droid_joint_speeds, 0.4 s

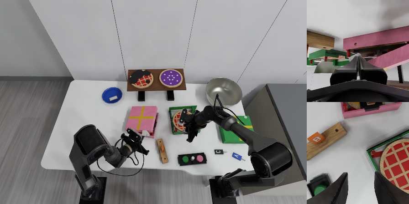R joints 23 84 -50 24 46 -58, 243 -127 155, 15 39 -91, 93 -36 0, 32. L joints -52 103 -12 -18 -53 2, 231 90 72, 66 -46 -59, 58 81 1, 0. Camera -131 37 982, 54 -1 -84, -1 -100 0

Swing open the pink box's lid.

[0.00, 0.00, 0.00, 0.00, 0.00, 0.00, 0.68, 0.37, -0.79, 0.10, 0.14, 0.56, 0.17, 1.00]
